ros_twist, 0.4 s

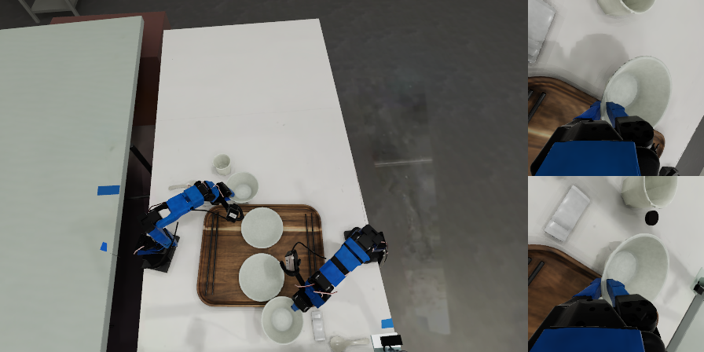R -179 -87 90, -31 38 -87, -56 67 49, 4. L 166 87 88, 30 -40 -87, 51 -70 50, 4. Camera -197 -26 912, 46 1 -89, -2 -100 -2

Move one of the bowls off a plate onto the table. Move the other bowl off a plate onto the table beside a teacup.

right_twist: {linear: {x: -0.033, y: -0.019, z: -0.077}, angular: {x: 0.04, y: 0.03, z: 0.16}}
right_gripper: {position: 0.000}
left_twist: {linear: {x: 0.027, y: 0.020, z: -0.080}, angular: {x: -0.04, y: -0.03, z: 0.17}}
left_gripper: {position: 0.000}
